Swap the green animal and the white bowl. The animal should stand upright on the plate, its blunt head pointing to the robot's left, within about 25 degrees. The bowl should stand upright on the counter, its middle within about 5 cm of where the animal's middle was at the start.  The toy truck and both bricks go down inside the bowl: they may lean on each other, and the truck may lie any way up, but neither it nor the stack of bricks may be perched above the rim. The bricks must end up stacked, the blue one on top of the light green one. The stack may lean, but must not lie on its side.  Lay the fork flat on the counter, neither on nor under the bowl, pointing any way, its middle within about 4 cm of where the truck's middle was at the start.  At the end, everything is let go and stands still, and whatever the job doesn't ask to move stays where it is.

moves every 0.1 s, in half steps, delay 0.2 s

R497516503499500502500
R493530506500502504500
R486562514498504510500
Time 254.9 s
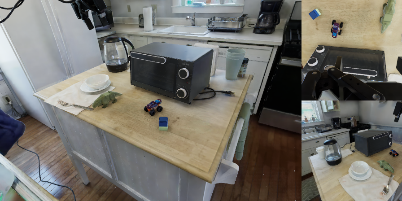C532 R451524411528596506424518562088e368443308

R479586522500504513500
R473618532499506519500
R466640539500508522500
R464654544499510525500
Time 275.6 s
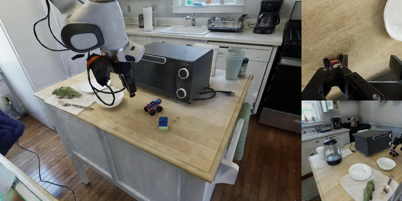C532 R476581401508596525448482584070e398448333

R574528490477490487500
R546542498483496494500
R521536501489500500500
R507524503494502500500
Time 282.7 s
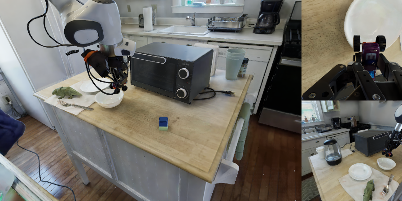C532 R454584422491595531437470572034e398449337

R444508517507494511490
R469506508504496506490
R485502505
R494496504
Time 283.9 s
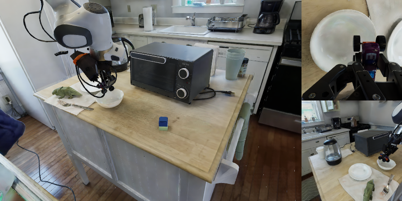C532 R440586427482592536437461567034e396448338

R498496499
R498498499
R496498499
hold
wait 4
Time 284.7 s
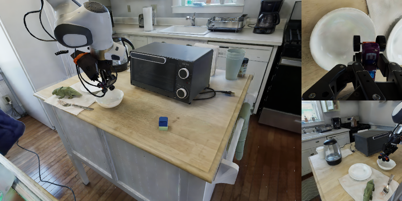C532 R441585427482591536437461567034e396448338

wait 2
R500516496
R500532496
R500550494
R501568496
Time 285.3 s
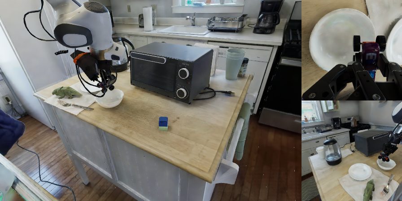C532 R440585427481591536437460567034e396449338

R507572498
R508570501
R511558504
R512544509
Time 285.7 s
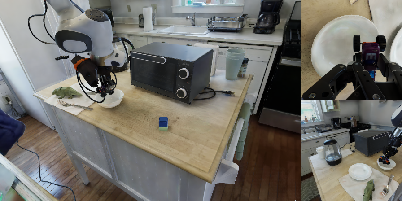C532 R439592425480591536438460567034e399450340

R513534511
R515526512
R515524512
R515522512
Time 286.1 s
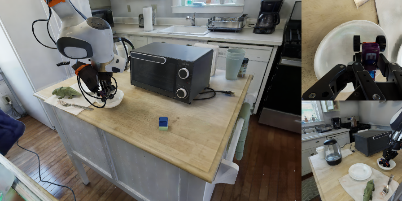C532 R438596425479591536438460567034e402452342

R515520512500502496514
R513518511500502496514
R514518509500502496514
R514518509500502496508
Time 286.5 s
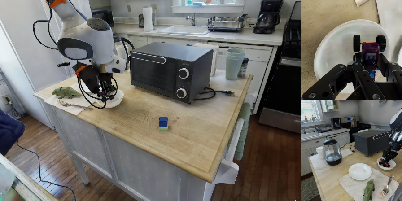C532 R439596425480591536438460567036e402452343

R514518509
R510518508
R506514507
R503508503
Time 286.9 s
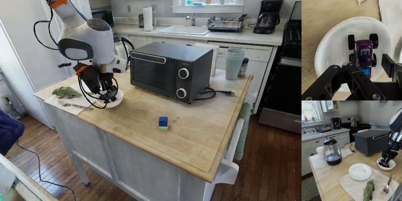C532 R440597425481591536438460567048e403453343

hold
hold
R500496500
R499496497
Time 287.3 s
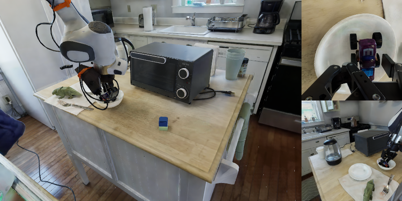C532 R440599426481591536438461568048e405454345

R499496497
R497496497
R497496497
R497496497
R497496497
R497496497
R501484492
R503470486
R497444480497502501500
R487424472493508502500
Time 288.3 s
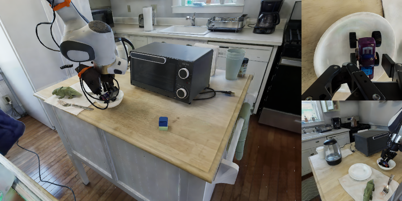C532 R441598427482591536437461567048e403453344

R448420485485524507524
R410422500476538508524
R376434517471546508521
R393456513476538506512
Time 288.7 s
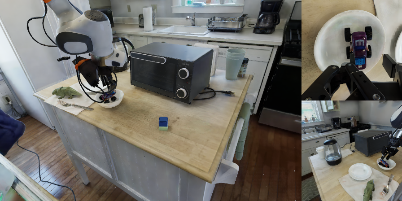C532 R438588427484593534442464573059e397449340

R392464515476542506500
R429478501481536506500
R420482508477542504500
R437488504481534504500
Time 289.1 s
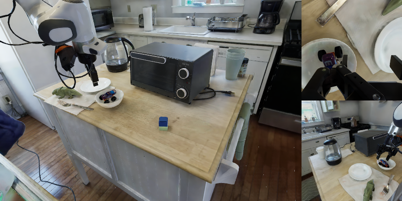C532 R423582432488596527455470584072e388446337

R415484515477540504500
R433486509481534504500
R414486519478542502500
R437488515482534502500
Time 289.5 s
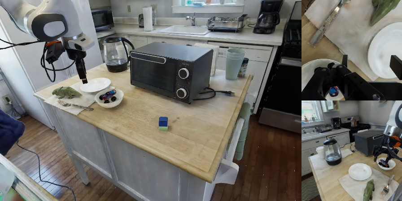C532 R413580434491597521469478593072e384445336

R415488528478542500500
R397490534475550499500
R379494544472558496500
R384508546475554497500
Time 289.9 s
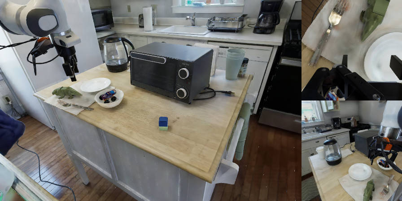C532 R399578438495599513489487598072e381445337

R398522545478550496500
R439538532483538500500
R470550523485526501500
R494542515489516502500
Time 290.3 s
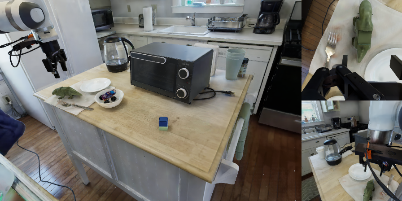C532 R381578443500600505510495599072e380447341

R505530510491512501500
R507518509494510500500
R506510507494508500500
R507506505494508498500
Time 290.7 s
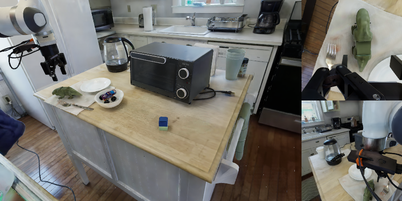C532 R379582444500600502514498599072e382449346

R506506502494506498500
R506508502496506500500
R501508503
R499506502
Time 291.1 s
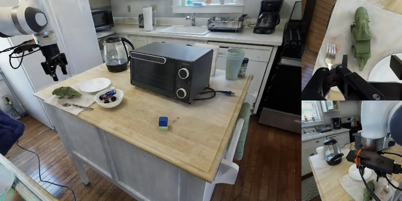C532 R380582445500600501516499599072e383449347

hold
hold
hold
hold
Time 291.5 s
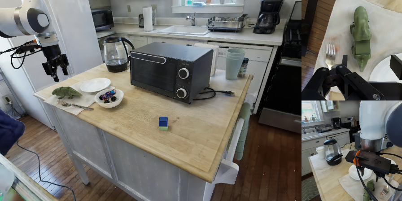C532 R380583445500600500518500598072e383450348

R501496498
R501496496
R501498496
R501498496
R501496498
R503512497501496498500
R504526495501494498500
R507556494500490500500
R505582493500488500500
R503594499502490501500
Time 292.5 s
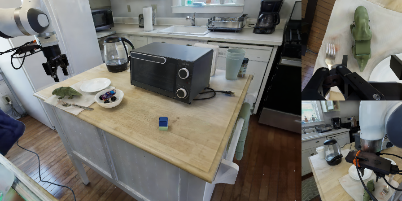C532 R381584445500600499517501599072e384450349

R499596504503492503500
R495582507505496504500
R493568508506498502500
R492548510
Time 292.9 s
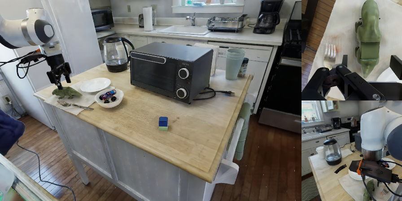C532 R382597443501600498512502599072e387454355

R492534510
R492520510
R494514511
R496510511
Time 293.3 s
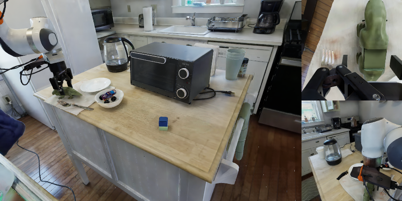C532 R382602443501600498512502599072e388456359

R496510511
R496510511504500501460
R496510511504500501460
R495510509504500501460
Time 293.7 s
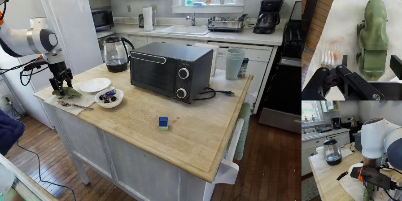C532 R382602443501600498512501599068e388456359

R495508507504500501460
R499506504502500501460
R499502502500500500460
R500502500500500500460
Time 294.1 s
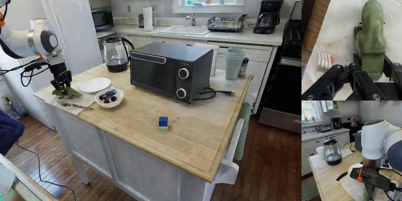C532 R381603444500600500512500599041e389457360

R500502500500500500460
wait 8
R500484500
R500466500
R509436505500502500490
R517406511500506500490
R553396529497518501490
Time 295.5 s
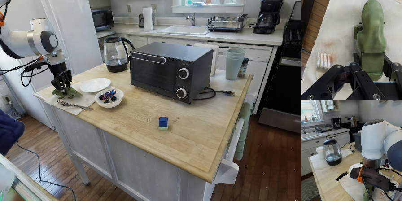C532 R381602445500600501512499599041e389457359

R586394543496528500490
R616416561496538500490
R634440574495546502490
R629472577496548505490
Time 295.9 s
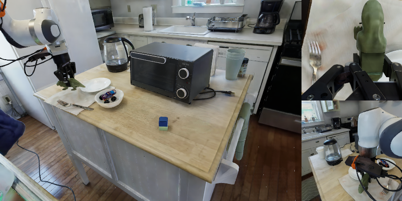C532 R392590453502600502525497597041e389456357

R616498578495546507490
R574532558495534507490
R536554539495522507490
R507556522493512506490
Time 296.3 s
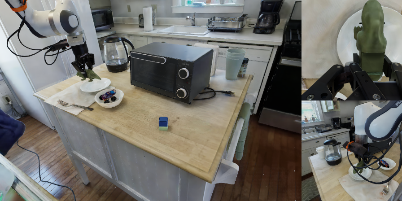C532 R413589463503600503546496589041e394460362

R493546512496506505490
R494524511
R496508509
R497494507
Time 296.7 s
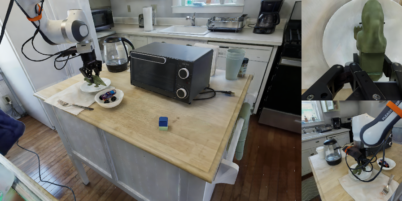C532 R414600465501600500550500586041e398466368

R498490506
R496492505
R496494505
R496492505
R497492503
R497492503
R497492503
R497492503500500500529
R497492503499500502529
